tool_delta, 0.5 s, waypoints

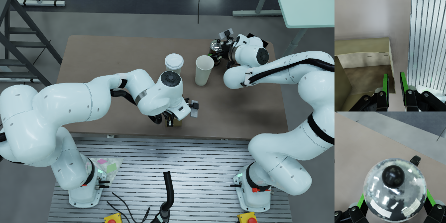R 263 1084 871, -41 67 62, 83 0 55, 89. L 15 1068 468, 0 100 0, -1 0 -100, 24. Camera 1164, 0 90 43, 100 0 0

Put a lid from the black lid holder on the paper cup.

R511508433496493508501 L511517409502507498540
